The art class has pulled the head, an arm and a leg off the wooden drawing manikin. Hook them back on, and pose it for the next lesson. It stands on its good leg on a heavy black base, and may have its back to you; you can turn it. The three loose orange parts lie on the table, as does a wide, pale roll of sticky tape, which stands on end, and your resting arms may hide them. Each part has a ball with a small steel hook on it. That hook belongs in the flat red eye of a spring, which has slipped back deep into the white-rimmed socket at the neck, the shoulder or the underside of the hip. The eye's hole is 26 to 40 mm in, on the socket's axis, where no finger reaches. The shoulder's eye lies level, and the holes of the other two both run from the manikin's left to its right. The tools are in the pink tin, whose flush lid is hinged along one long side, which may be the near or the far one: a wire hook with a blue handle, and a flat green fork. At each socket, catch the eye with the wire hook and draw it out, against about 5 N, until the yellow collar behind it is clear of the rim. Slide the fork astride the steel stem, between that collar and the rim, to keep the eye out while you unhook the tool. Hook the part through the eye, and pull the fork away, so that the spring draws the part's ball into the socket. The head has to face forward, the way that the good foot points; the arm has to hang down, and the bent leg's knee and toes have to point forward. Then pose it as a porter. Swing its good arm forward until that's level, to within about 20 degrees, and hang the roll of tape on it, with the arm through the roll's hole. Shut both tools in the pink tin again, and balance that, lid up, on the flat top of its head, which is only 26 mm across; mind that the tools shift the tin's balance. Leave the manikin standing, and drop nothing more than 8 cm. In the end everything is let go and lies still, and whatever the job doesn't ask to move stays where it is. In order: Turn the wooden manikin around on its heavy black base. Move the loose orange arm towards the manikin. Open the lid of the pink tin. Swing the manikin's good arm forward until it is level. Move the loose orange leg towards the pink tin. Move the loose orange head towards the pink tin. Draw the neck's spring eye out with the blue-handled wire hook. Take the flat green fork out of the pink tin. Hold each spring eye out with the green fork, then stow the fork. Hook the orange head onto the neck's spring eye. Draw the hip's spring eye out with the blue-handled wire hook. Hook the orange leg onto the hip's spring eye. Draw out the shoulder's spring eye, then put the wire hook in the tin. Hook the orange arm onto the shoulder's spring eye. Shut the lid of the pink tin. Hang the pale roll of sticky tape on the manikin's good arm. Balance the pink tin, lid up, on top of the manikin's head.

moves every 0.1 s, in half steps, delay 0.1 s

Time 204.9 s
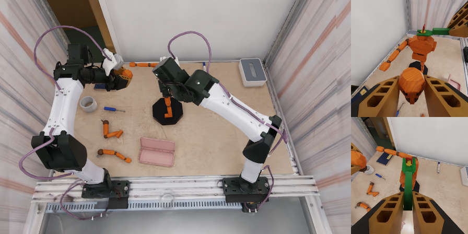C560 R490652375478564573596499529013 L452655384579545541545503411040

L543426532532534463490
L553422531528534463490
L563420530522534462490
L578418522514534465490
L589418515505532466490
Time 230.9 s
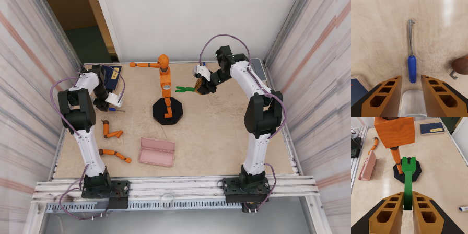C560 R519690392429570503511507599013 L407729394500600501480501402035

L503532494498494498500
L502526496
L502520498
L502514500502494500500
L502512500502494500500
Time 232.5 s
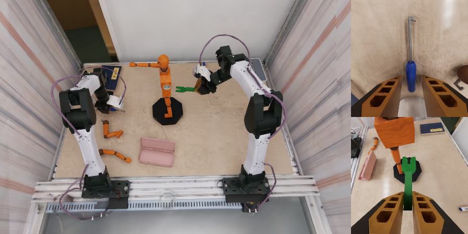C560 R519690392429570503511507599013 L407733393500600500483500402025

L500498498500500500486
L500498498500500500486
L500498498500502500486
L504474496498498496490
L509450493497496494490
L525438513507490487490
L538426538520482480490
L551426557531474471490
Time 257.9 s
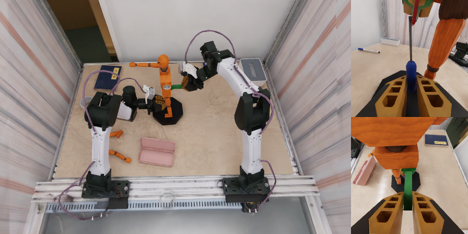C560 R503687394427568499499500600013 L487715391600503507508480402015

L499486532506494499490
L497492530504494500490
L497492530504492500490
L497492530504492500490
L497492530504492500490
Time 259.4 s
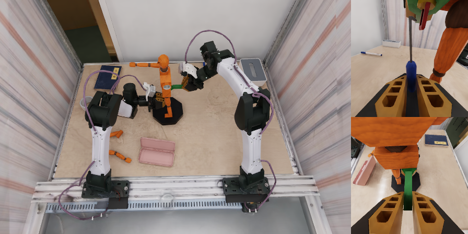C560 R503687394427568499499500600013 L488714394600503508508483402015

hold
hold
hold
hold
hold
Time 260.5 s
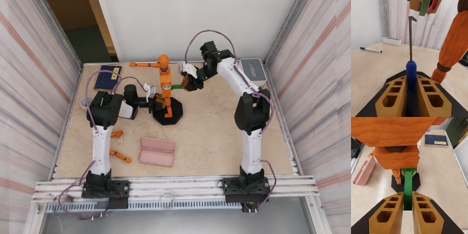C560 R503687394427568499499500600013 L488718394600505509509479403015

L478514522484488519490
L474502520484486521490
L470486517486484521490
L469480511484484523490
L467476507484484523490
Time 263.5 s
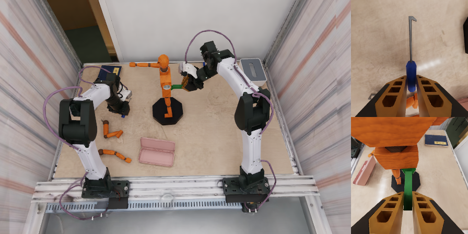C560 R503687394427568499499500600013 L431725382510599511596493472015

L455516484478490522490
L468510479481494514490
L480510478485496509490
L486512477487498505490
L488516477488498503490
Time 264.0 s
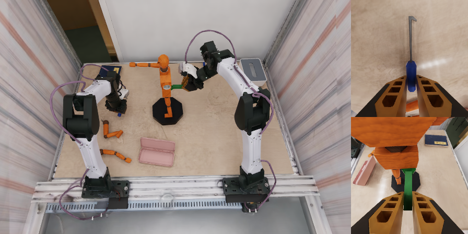C560 R503687394427568499499500600013 L426729385501600506597501476015

L490514477490498503490
L490516475490498503490
L491516473490498503490
L491520469488498503490
L491524465486498503490
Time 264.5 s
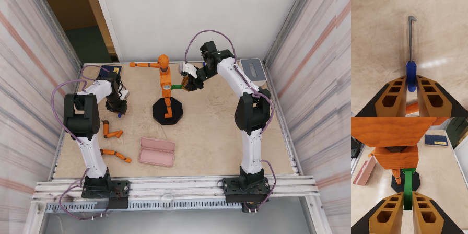C560 R503687394427568499499500600013 L425730385500600505597501476015

L492522463484498502490
L492518461486498503490
L492514463486498503490
L492510463488498501490
L491510465488500501490
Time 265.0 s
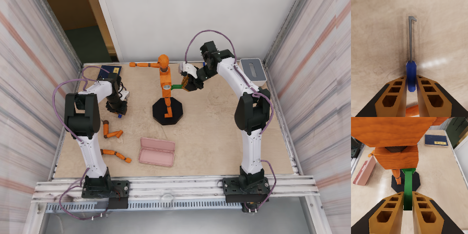C560 R503687394427568499499500600013 L425732385500600504597501477015

L491510465488500501490
L493506469488500501490
L494500477492500501490
L496500478492500501490
L496500478492500501490
L496500480492500501490
L496500480492500501490
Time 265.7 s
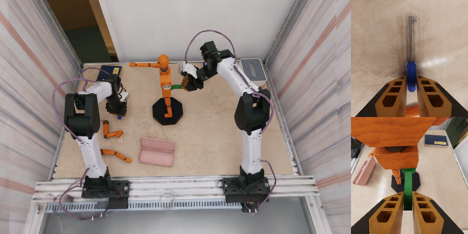C560 R503687394427568499499500600013 L425733383500600503597500477015

L498500484494500501490
L501500490
L502498496
hold
hold
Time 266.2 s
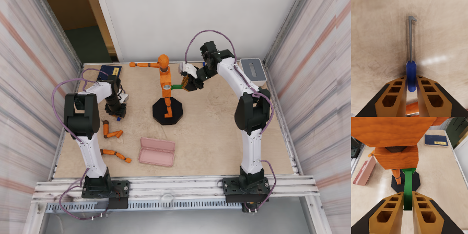C560 R503687394427568499499500600013 L424733381499600499597500478015

L502498502500502500514
L502498502500502500511
L502498502500502500509
L503496512
L502496518508500499500
L502496518508500499500
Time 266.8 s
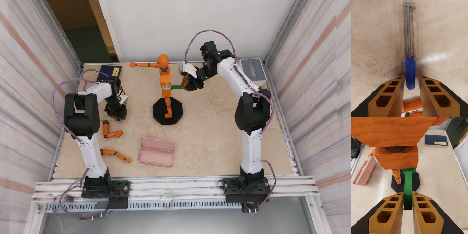C560 R503687394427568499499500600013 L424733378499600496597500478026

L503474512504500498500
L501450506502500500500
L499430512512496499500
L494414518524492498500
L485422507536484498500
L477440494544478498500
L469468471545474496525
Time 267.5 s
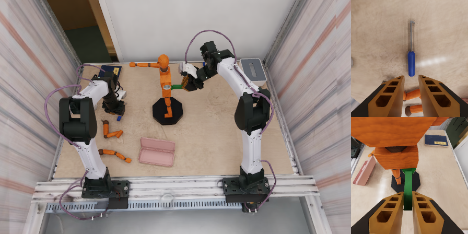C560 R503687394427568499499500600013 L423723378499600505598502480026

L467480473545472496525
L466478479549472497513
L467474487551472497500
L469472485551474497500
L471474489547476497500
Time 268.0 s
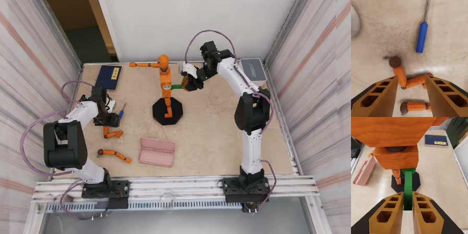C560 R503687394427568499499500600013 L417722363497598522600504496050

L478476504538482498500
L481478508534484497500
L485480511530486497500
L486482503528488497500
L491480513524490496500
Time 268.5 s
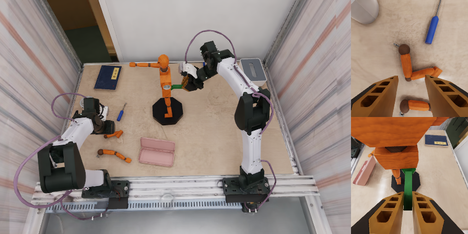C560 R503687394427568499499500600013 L413722356494594534600504506050

L492480515524492496500
L494482518522492496500
L493484511522492496500
L495482514522494496500
L495482514522494496500
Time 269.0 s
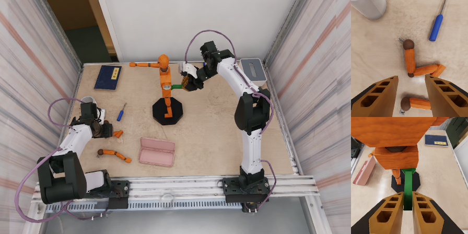C560 R503687394427568499499500600013 L411722353492592538599504511050

L497484514520494496500
L496484516520496496500
L500484520519496496500
L500482524519498496500
L501482528519498496500
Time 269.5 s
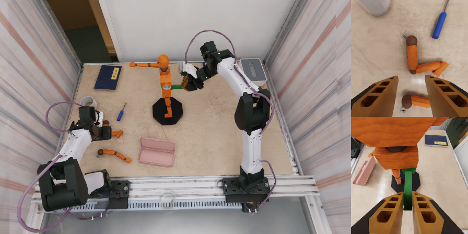C560 R503687394427568499499500600013 L410722350491591540599504513050

L501482528517498496500
L501482528517498496500
L501482526517498496500
L502484524517498496500
L502488518512500497500
L501494512506500499500
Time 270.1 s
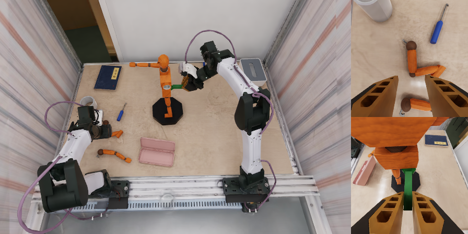C560 R503687394427568499499500600013 L410720353492588546599501514050

L502498504
hold
hold
hold
L496510516504498502500
L495520534510496503500
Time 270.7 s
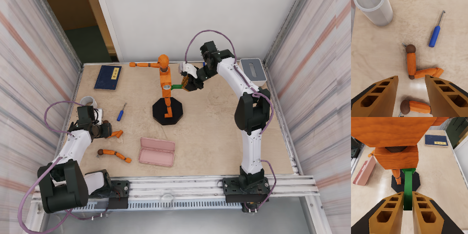C560 R503687394427568499499500600013 L410719354492588548599501514050

L496534536506496503500
L497546530
L496530522
L498524516502498504500
L499522512500498504500
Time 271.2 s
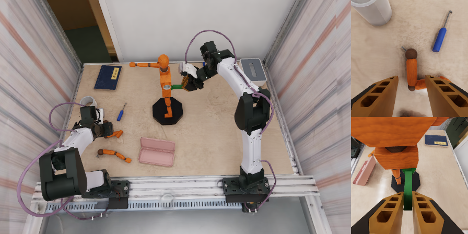C560 R503687394427568499499500600013 L410725358492587549599499517050

L499528510
L499532508
L499528508
L499526508
L497522506
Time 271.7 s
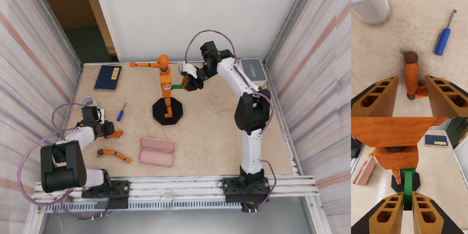C560 R503687394427568499499500600013 L410729361493587549598499517050

L498522502495500506500
L498524500494500503500
L498524498492500503500
L498520496494502503500
L498514496495500506500
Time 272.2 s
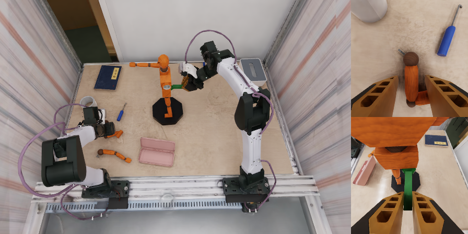C560 R503687394427568499499500600013 L410732361493587548598498517050

L498510498495500506500
L498510496495500506500
L498512496495500506500
L498512496495500506500
L499510494496500504500
L499508494
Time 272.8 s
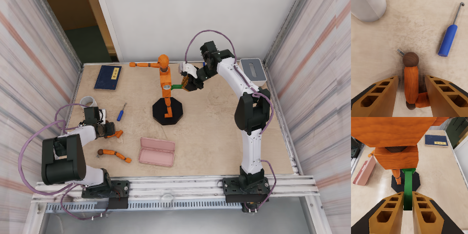C560 R503687394427568499499500600013 L410732361492587548599499517050

L498504496
hold
hold
hold
L500500500498502500460
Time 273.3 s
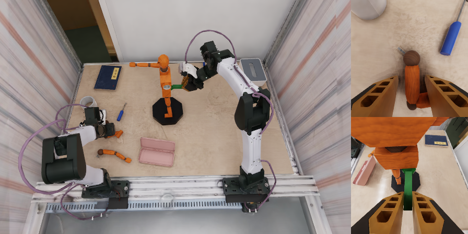C560 R503687394427568499499500600013 L409733361491588547598501518050

L502500500498502500460
L502500500498502500469
L500500500500502500478
L502500500500502500478
L502498500500500500478
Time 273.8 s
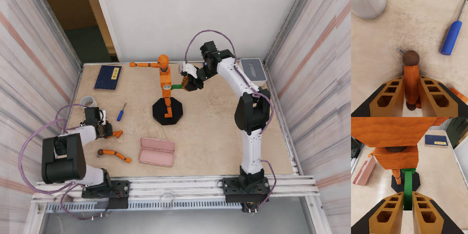C560 R503687394427568499499500600013 L409733361491588547598501518024

L503488490494500499490
L504478480490502499490
L507454487494504499490
L510432497502506502490
L527408527518514506490
L542394546531522509490
L549392551537528512490
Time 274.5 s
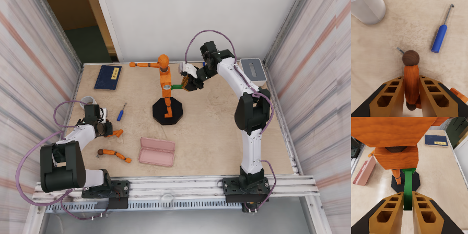C560 R503687394427568499499500600013 L413726361493588547599501513024

L547394549539530514490
L545396551541530516490
L543394552545530516490
L543394556549530517490
L540388560553530515490
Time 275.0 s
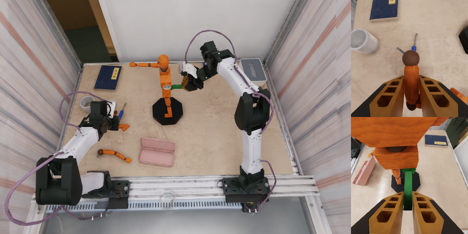C560 R503687394427568499499500600013 L423714366499578562599507493024

L540388560555530515490
L542390558557532516490
L543392556559532514490
L545396551559532514490
L544404545559532514490
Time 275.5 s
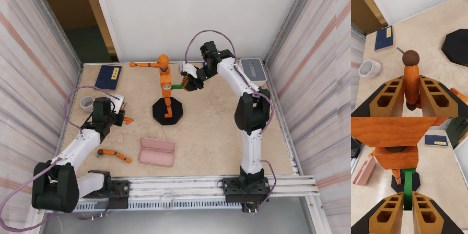C560 R503687394427568499499500600013 L431703374507563577595519476024

L548412539557534514490
L551418537557534512490
L553418537559536512490
L555424536557536512490
L555434534555536511490
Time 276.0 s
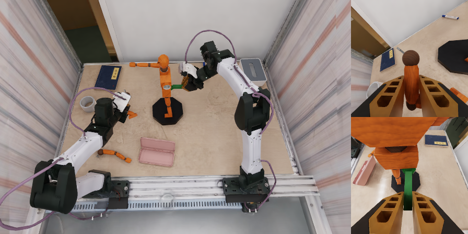C560 R503687394427568499499500600013 L438696379517544588587535466024

L555438532553536511490
L554442527553536509490
L554442527551534509490
L554444523551534509490
L554446521551532509490
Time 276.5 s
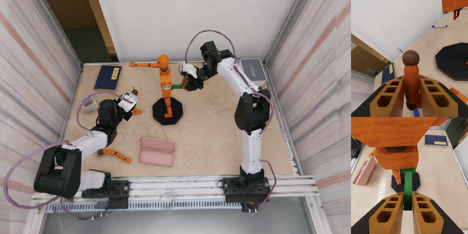C560 R503687394427568499499500600013 L446696384530530591577548458024

L554450519551532509490
L554454519551532509490
L555454517551532509490
L557458518551532509490
L559458518552532507490
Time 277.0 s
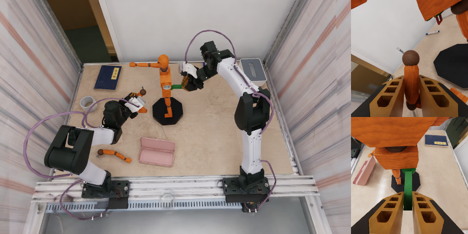C560 R503687394427568499499500600013 L454699389543519588566561455024

L562464522552534507490
L565464529554534507490
L565466535552532507490
L563470532548528507490
L558472528540522504490
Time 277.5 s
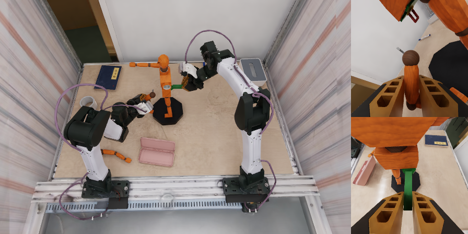C560 R503687394427568499499500600013 L464708394556512582553571454024

L552472523534518501490
L537464516528512499490
L533462511522508498490
L533466509518506498490
L537466510517506496490
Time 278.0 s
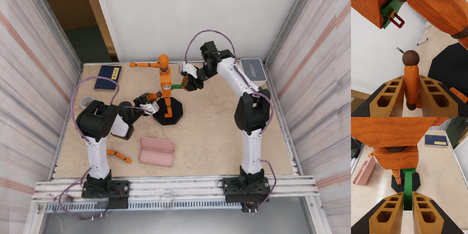C560 R503687394427568499499500600013 L471710397562506578548576456024

L533468511517502496490
L525466513515500495490
L515466514515498495490
L513466513515498495490
L513468511515498495490
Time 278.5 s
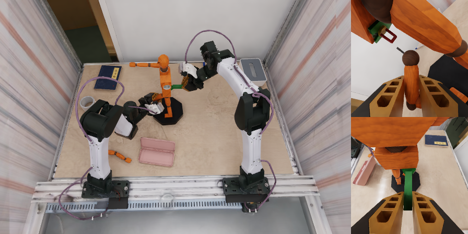C560 R503687394427568499499500600013 L477709397565505576546577456024

L517468510515500495490
L517464510515502495490
L511464511515500495490
L507466511515498495490
L503468510512498497490
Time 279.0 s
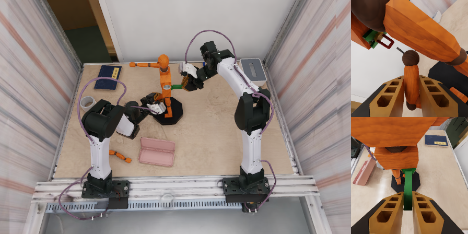C560 R503687394427568499499500600013 L479709397565504576546577456024

L503468510512498497490
L501468510512500497490
L501468510513500495490
L501472510511500495490
L499476506508500497490
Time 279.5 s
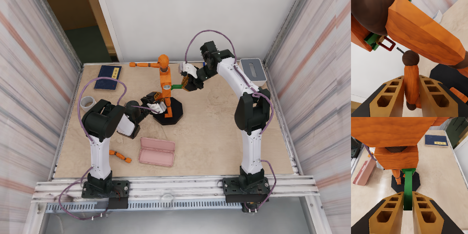C560 R503687394427568499499500600013 L480707398565503576546578457024

L500484504506500499490
L498490502
L498492500
L498494500
L498496500
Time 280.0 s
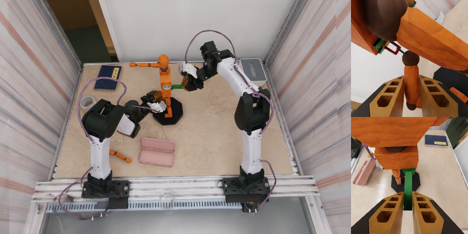C560 R503687394427568499499500600013 L480705398565500576547579460024

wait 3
L496496500
L494494497500498500490
L492492495
L491492493
L493492491
L493492491
L493492493
L493492493
L493492493
L493494493
L494498495
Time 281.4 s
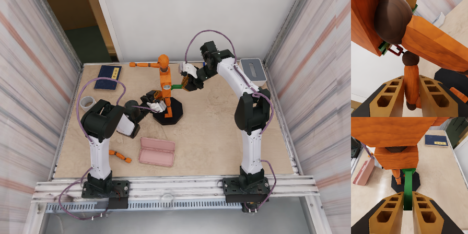C560 R503687394427568499499500600013 L480704398565499576547579461024

L496502498
L498504500
L498504502
L498504502
hold
hold
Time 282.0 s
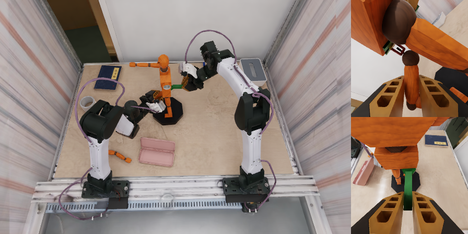C560 R503687394427568499499500600013 L479704398565499576547579461024

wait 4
L500504496
L499502494
L497502490
L497500490
L497498490
L497498490
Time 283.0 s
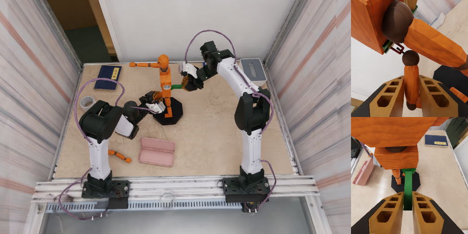C560 R503687394427568499499500600013 L479704397564500576547579460024

L497498488
L497498488498500500490
L499496492
L501496494
L501496494
